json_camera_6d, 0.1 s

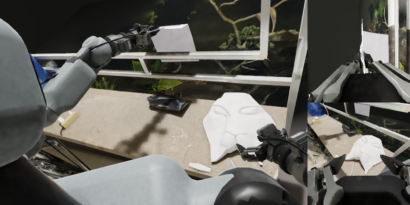R 306 110 698, -11 -14 98, 88 -47 4, 100. L 17 -307 920, 70 -46 55, 20 86 47, 8. Camera 848, -32 -64 -70
{"right": {"position": [0.306, 0.110, 0.698], "rotation": [-0.457, -0.872, -0.174, 0.882, -0.470, 0.037], "gripper": 0.100}, "left": {"position": [0.017, -0.307, 0.920], "rotation": [0.690, 0.216, -0.691, 0.196, 0.863, 0.466], "gripper": 0.008}}

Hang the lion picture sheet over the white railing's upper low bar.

{"right": {"position": [0.306, 0.110, 0.698], "rotation": [-0.457, -0.872, -0.174, 0.882, -0.470, 0.037], "gripper": 0.100}, "left": {"position": [0.018, -0.266, 0.927], "rotation": [0.688, 0.237, -0.686, 0.216, 0.835, 0.506], "gripper": 0.000}}
